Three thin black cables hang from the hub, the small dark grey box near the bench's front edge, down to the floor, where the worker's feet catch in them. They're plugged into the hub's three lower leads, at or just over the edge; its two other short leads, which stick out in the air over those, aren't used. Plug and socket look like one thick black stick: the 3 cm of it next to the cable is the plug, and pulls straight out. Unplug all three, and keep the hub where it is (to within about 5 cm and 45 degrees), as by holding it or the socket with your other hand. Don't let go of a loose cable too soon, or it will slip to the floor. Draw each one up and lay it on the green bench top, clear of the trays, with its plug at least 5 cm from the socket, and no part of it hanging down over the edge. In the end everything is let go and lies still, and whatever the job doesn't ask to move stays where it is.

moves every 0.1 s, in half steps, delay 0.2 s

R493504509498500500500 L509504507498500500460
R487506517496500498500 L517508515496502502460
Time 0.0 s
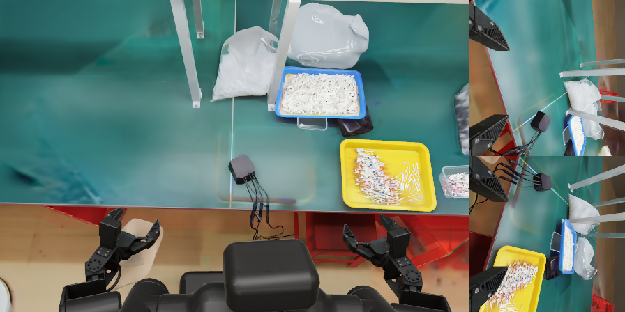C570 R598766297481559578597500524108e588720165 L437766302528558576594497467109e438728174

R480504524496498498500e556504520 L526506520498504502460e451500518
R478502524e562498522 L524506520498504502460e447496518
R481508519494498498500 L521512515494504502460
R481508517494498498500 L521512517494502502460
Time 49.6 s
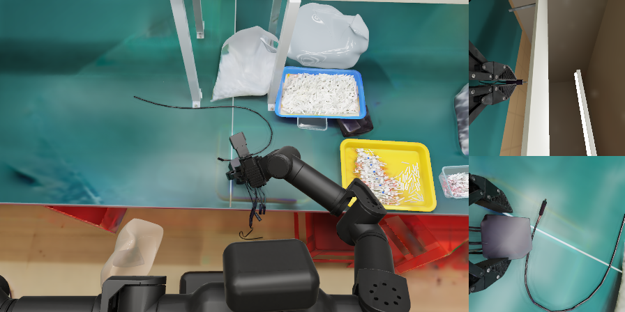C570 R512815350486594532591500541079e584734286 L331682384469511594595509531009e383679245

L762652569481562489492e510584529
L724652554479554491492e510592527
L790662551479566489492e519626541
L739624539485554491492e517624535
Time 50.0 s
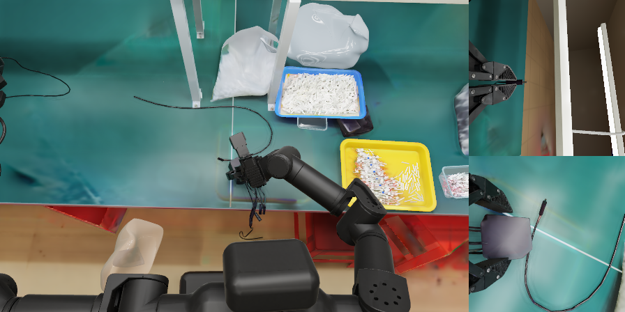C570 R512815350486594532591500541079e584734286 L356699392490519598599506509009e383684246

L682600525487540493492e516624527
L726602518487550491492e523644534
L756596514487556493492e529650540
L707576507491544493492e526644532
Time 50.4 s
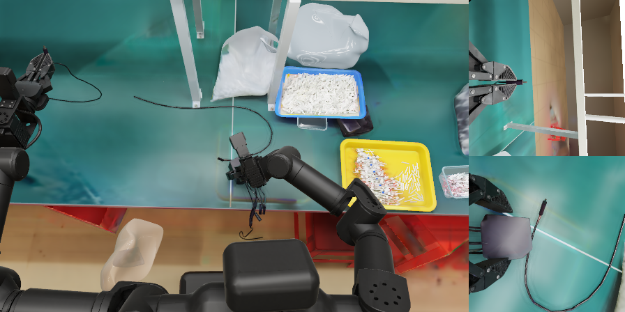C570 R512815350486594532591500541079e584734286 L382711397511524596599504488009e384687250

L664560498493534492492e526638522
L602544491496522494492e523624510
L557532490496512494492e518606503
L521522488498504494492e514584495
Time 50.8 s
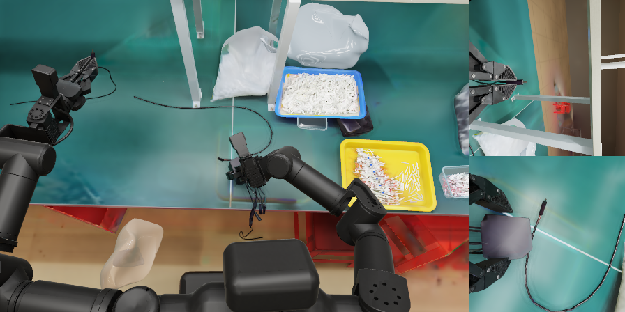C570 R512815350486594532591500541079e584734286 L409718399530527591595502468009e386695255

L493516486e509556489
L487510491
L496502496
hold
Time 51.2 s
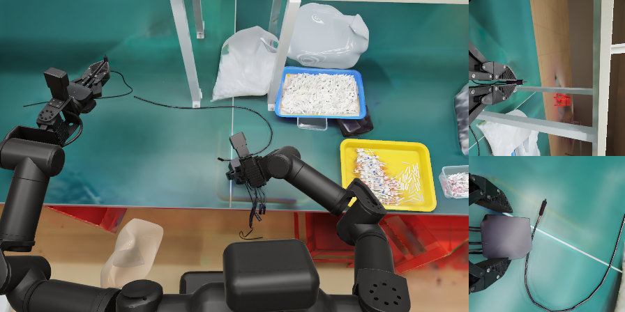C570 R512815350486594532591500541079e584734286 L411721398532527591594499467009e387704255

hold
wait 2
L510508499498502502492
L518516499496504504492
L524522498496506502492
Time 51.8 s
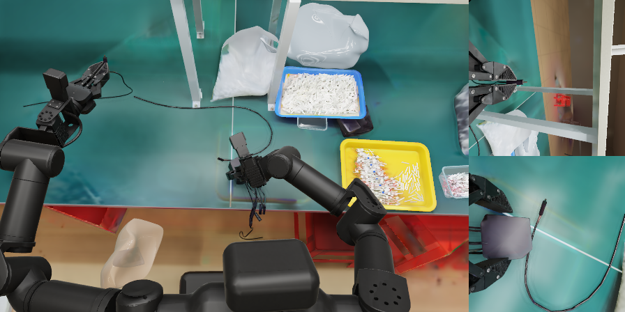C570 R512815350486594532591500541079e584734286 L412722398532528590594500466009e387705255

L524520498496504502492
L522522496496504502492
L522520496498504502492
L516518499498504502492
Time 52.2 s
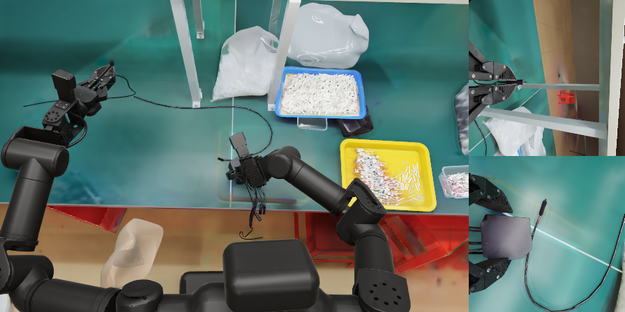C570 R512815350486594532591500541079e584734286 L416726397535531589593501463009e388706256

L518520499496504502492
L520520499496504502492
L522522498496504502492
L524522498496504502492
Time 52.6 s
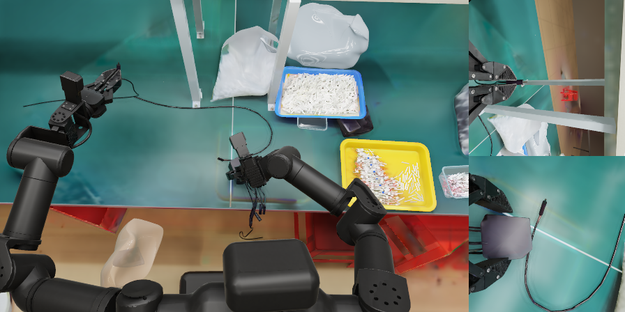C570 R512815350486594532591500541079e584734286 L419730397536533587592502461009e389707256

L524522498496504502492e500496506
L522522498496504502492e500496506
L520520497496504504492
L514512499
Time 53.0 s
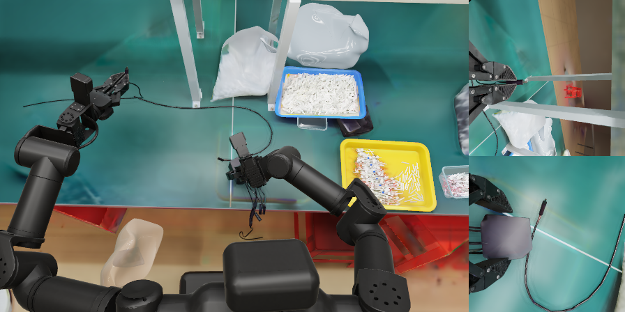C570 R512815350486594532591500541079e584734286 L424735396538537585591502458009e389708258

L516514499498504502492
L518520499
L522524498496504502492
L524524496496504502492
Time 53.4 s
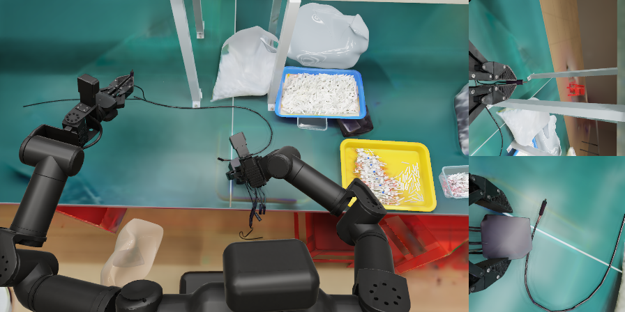C570 R512815350486594532591500541079e584734286 L427737396539538584590503456009e390708259

L522520498496504502492
L522522498496504504492
L522522498496506502492
L516514499
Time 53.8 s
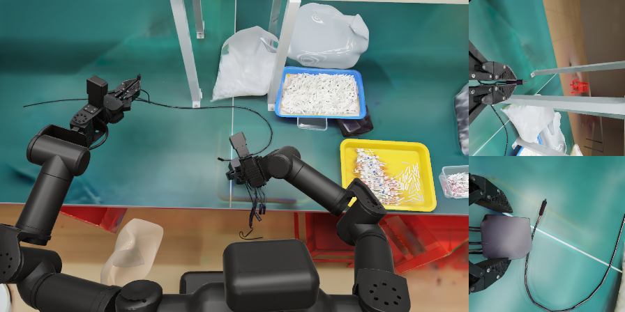C570 R512815350486594532591500541079e584734286 L431742395541542581588504454009e391710260

L514516499498502502492
L516520499496502504492
L522522496496504502492
L522520498496504502492
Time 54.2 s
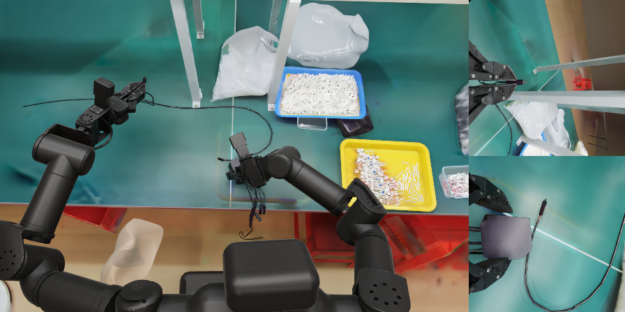C570 R512815350486594532591500541079e584734286 L434746395542544579587505451009e392711261

L522522498496504502492
L524522498496506502492
L522522498496504502492
L514514499
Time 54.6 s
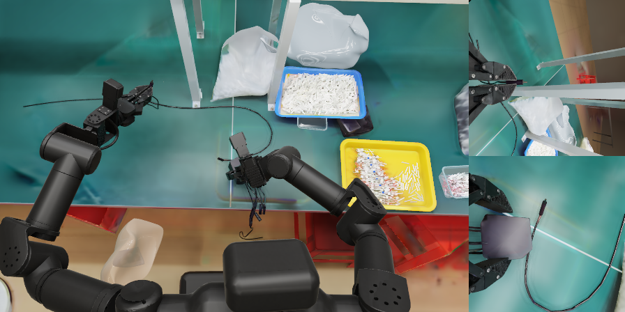C570 R512815350486594532591500541079e584734286 L439750394544547577585505448009e393712263

L514516499498502502492e501494508
L518520499496504502492e503494510
L516522499496504504492
L518520499496504504492
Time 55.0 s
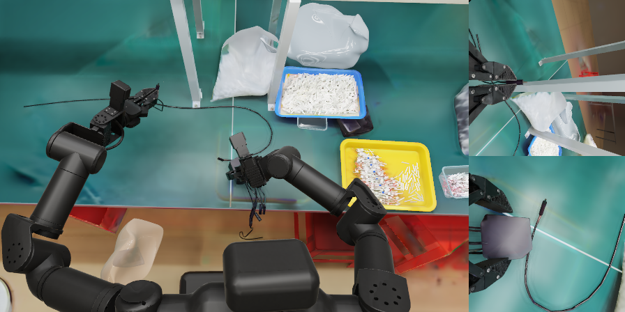C570 R512815350486594532591500541079e584734286 L443754394545549574584505446008e394713265

L522524498496504502492
L522522498496504502492
L520522499496504502492
L512514499
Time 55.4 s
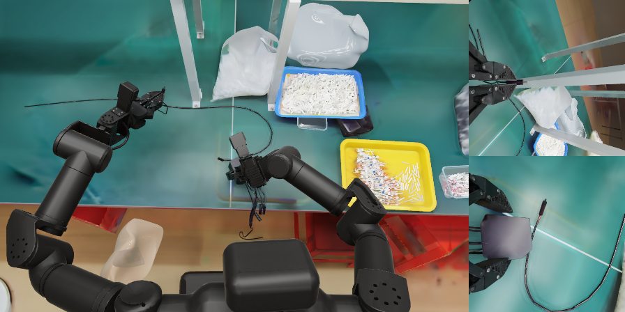C570 R512815350486594532591500541079e584734286 L447758393546552572582505444008e395714266

L512516499498502502492
L516520499496504502492
L522524496496504502492
L520522499496504502492
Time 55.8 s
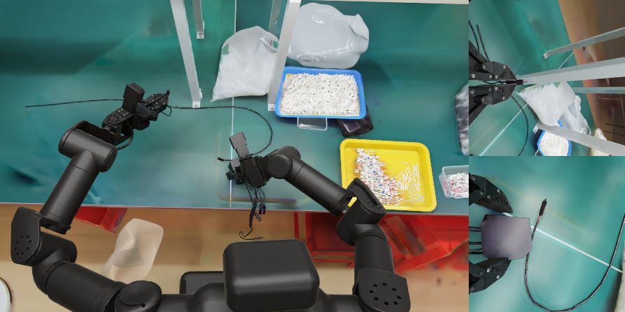C570 R512815350486594532591500541079e584734286 L450762393547554570581506441008e397715268

L520524499496504504492
L520522499496504504492
L520522499496504502492
L514516499
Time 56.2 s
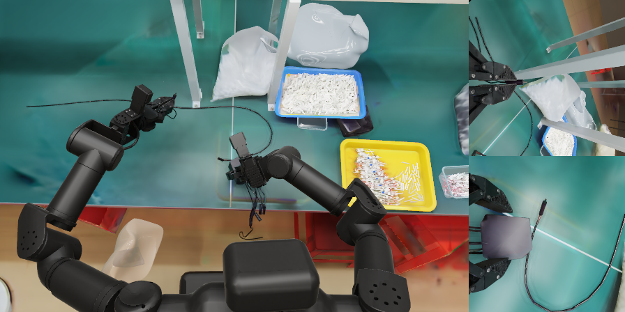C570 R512815350486594532591500541079e584734286 L454766392548557567579506439008e398716270

L514516499496502502492
L514520499496504504492
L522522498496504502492
L520524499496504502492
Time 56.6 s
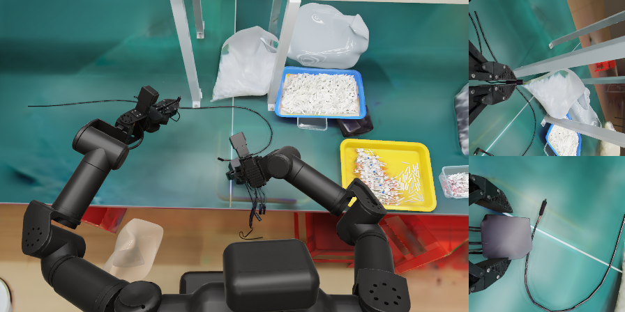C570 R512815350486594532591500541079e584734286 L457769392549559565577506437008e400717272

L520522499e507498514
L520522499496504502492e507496514
L518522499496504504492
L512514501
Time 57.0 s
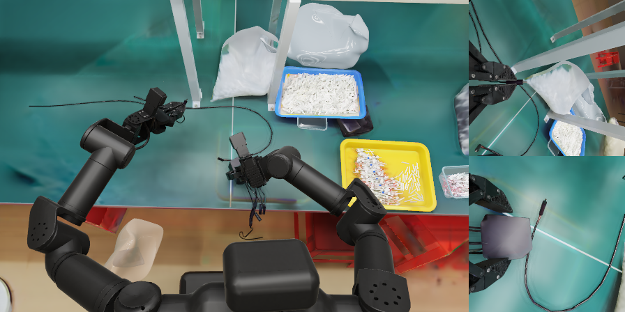C570 R512815350486594532591500541079e584734286 L461774391550561562575505434008e402718274

L514516499498502502492
L514520499496504504492
L520524497496504502492
L520522499496504502492
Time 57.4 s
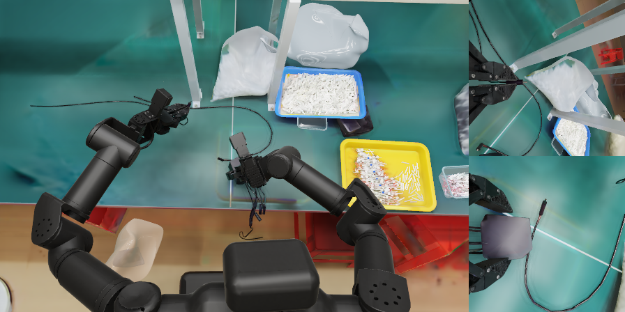C570 R512815350486594532591500541079e584734286 L465778391550563559573506432008e404719276

L520524499496504502492
L520522499496504504492
L520522499496504504492
L514514499
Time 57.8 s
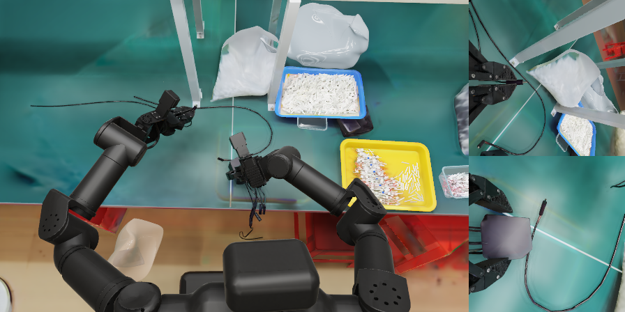C570 R512815350486594532591500541079e584734286 L469783390550566556571506430008e407720278

L514516499496502502492
L514520499496504502492
L522522498496504502492
L518522499496504502492
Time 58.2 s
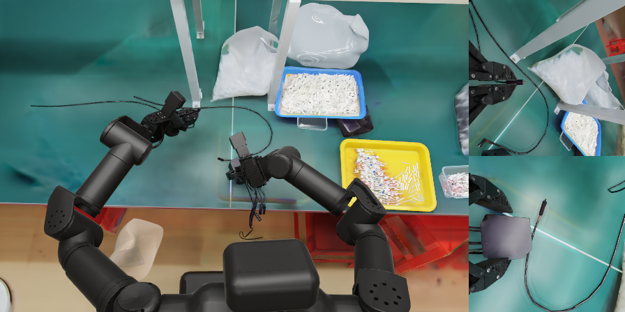C570 R512815350486594532591500541079e584734286 L472785390551568553569505428008e409721280

L520522499496504502492
L520522499496504504492
L522522498496504504492
L514516499
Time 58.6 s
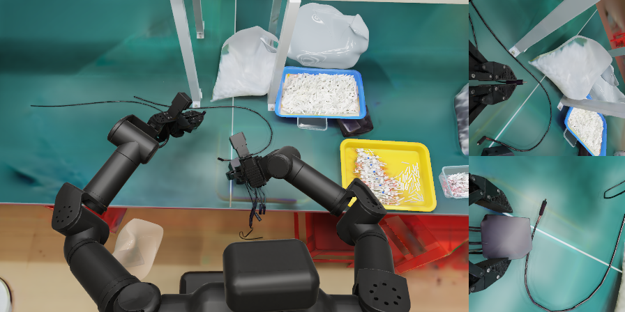C570 R512815350486594532591500541079e584734286 L476790389551570550567505426008e412722282

L512516499498502502492
L514520499496504502492e511494513
L522524496496504502492e515494517
L518522499496504504492
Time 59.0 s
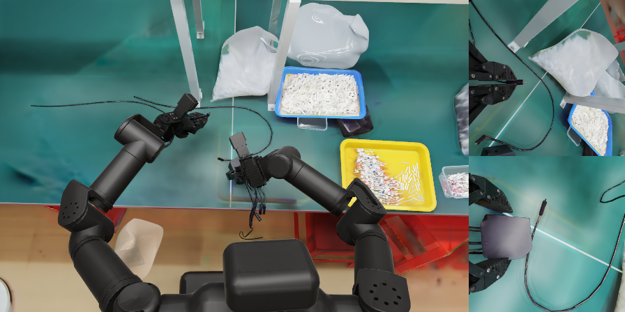C570 R512815350486594532591500541079e584734286 L479794389551572548565504424008e415723285

L520522499496504504492
L520522499496504502492
L520524497496504502492
L512516499
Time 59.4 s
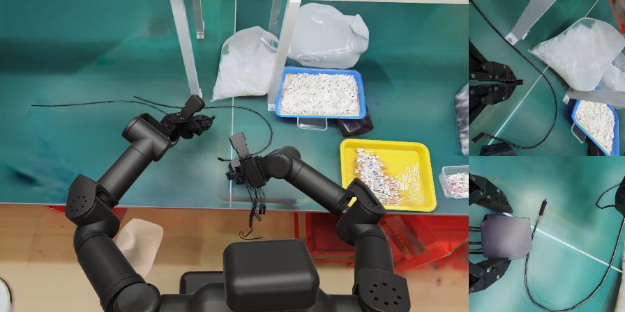C570 R512815350486594532591500541079e584734286 L483798388551574544563503422008e419722287

L512516499498502502492
L514520499496504504492
L522524496496504504492
L520522499496504504492
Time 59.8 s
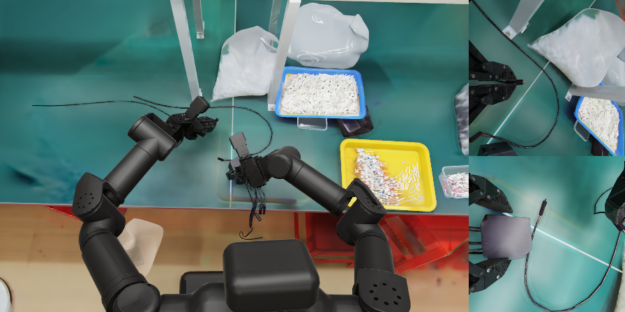C570 R512815350486594532591500541079e584734286 L487801388551576542561503421008e423723289

L518524497496504502492
L518522499496504502492
L516522499
L514514499498502502492
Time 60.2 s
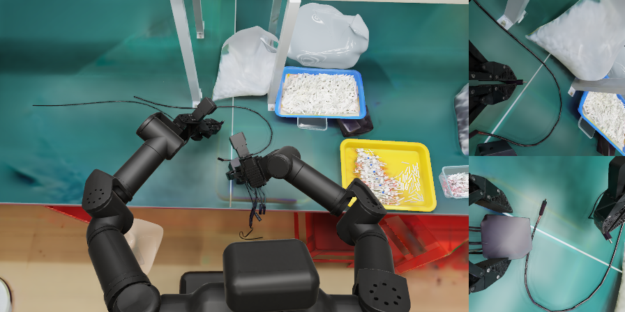C570 R512815350486594532591500541079e584734286 L491806387550578538559502419008e427724291

L512514497496502502492
L512516497496504502492
L512516499
L510514499498502502492
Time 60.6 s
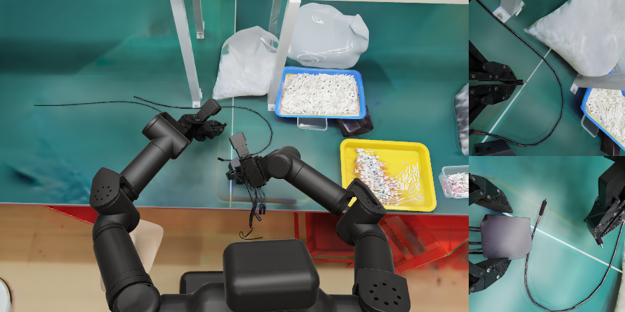C570 R512815350486594532591500541079e584734286 L494809387550579536557501418008e431725293

L510512497
L508512497498502502492
L508512497
L506512498498502502492
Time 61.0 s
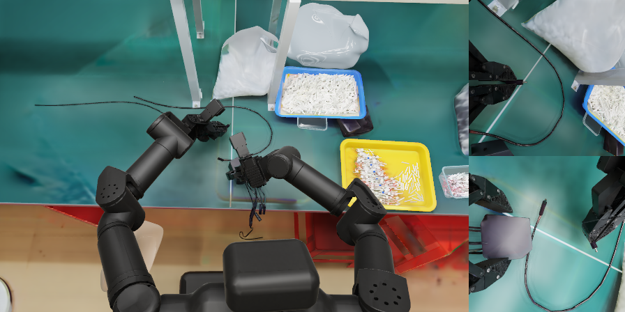C570 R512815350486594532591500541079e584734286 L496811387550580534556501417008e434725294

L506512498
L506510498498502502492
L506510498
L506510498
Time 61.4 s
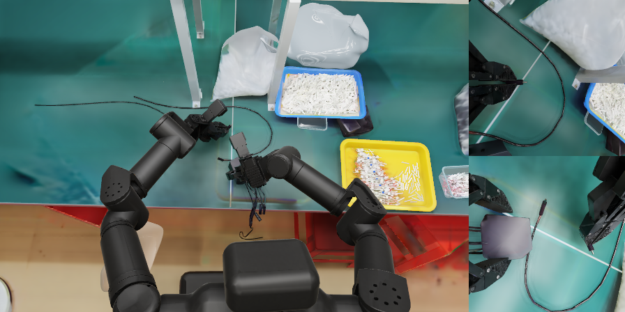C570 R512815350486594532591500541079e584734286 L497812387550580533555501416008e436725295

L506512496498502502492
L508512495
L506512496
L506510498496502502492
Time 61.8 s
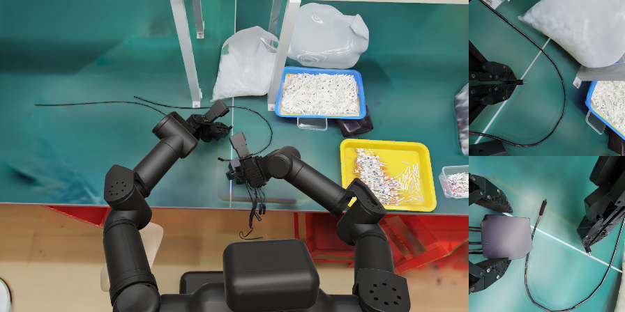C570 R512815350486594532591500541079e584734286 L498814387549581533554501416008e438725295

L506512496e515494509
L504508498
L500506498
L498506498
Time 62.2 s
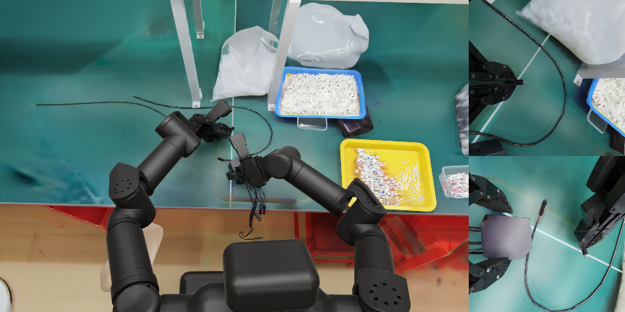C570 R512815350486594532591500541079e584734286 L500815387549581531553500415008e441725296

L498504498
L498504498
L498504496
L498504498
L498504498
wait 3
L498500498500500500528
L498498500500500500528
L496476496500500500523
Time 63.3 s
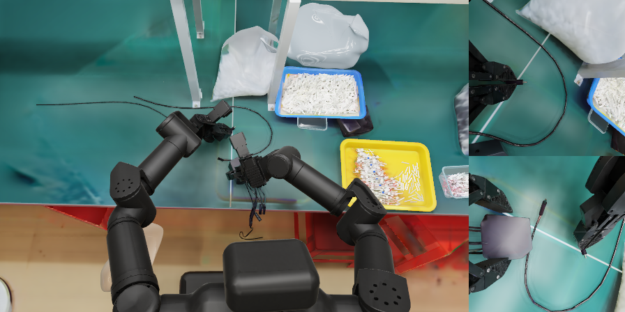C570 R512815350486594532591500541079e584734286 L499816386548582530553500415020e439724296

L500448496502500500509
L487422485506496498500
L480408469506492494500
L464414446507488491500
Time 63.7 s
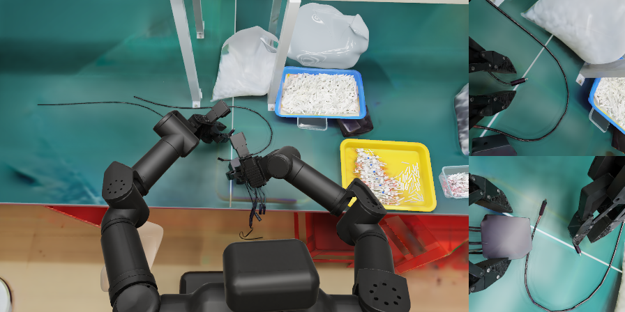C570 R512815350486594532591500541079e584734286 L496807382547582532556500417035e429723292

L461422433511484491500
L456430421511482491495e392480422
L458430421511482489495e402470421
L454428425511482491493
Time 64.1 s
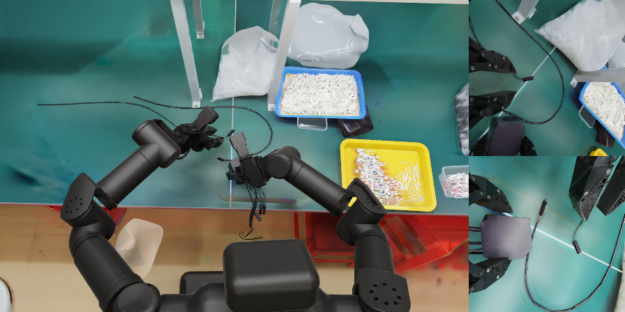C570 R512815350486594532591500541079e584734286 L488794370547578542565501424035e411720282

L454430423509482491495
L454430425511482491495
L452432425511482491500
L454434421509482491495
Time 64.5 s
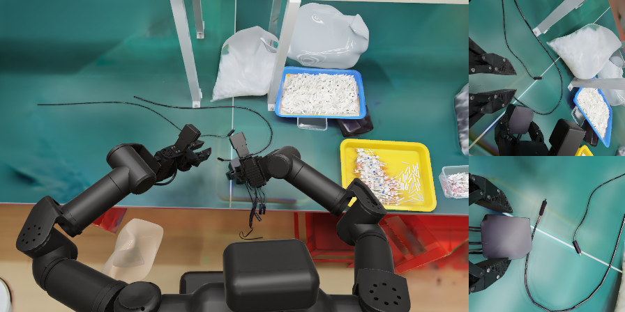C570 R512815350486594532591500541079e584734286 L477781355544572554576502435028e394711264

L452434421509480491500
L454436423510482493495
L456440423510482493500
L465452436508486493500
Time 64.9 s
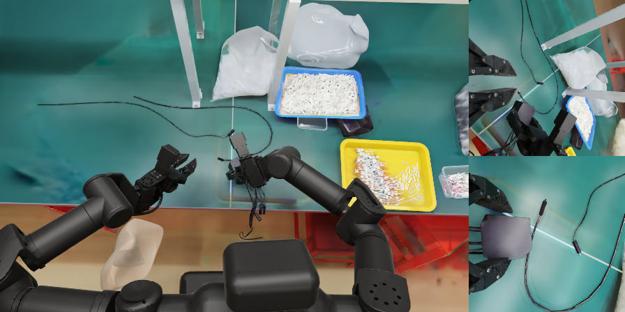C570 R512815350486594532591500541079e584734286 L467768340540565564584501446023e384695247

L472466448504490496500
L488480473502494498500e500472468
L499490492e499500484
L506488506
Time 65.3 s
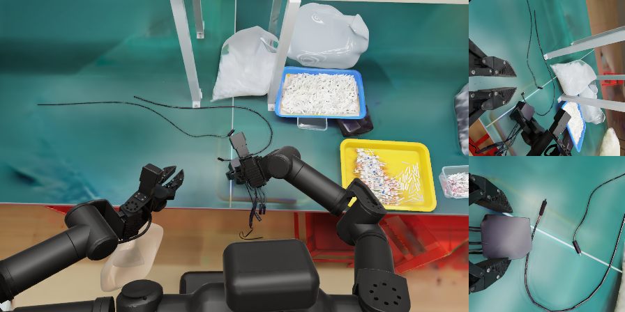C570 R512815350486594532591500541079e584734286 L460762329536562569589500454021e382680236

L506490506
L506494502
L506492502
L504494504
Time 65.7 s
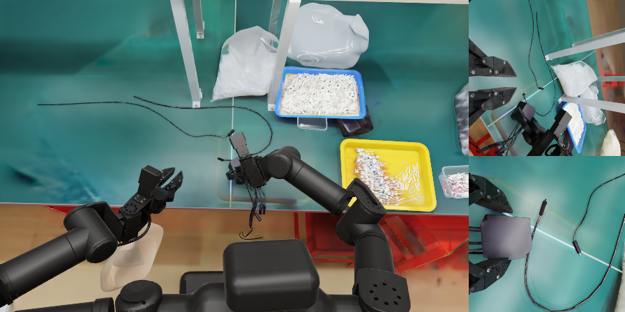C570 R512815350486594532591500541079e584734286 L461761329536562570589500454021e382680234

L502496504
hold
hold
hold
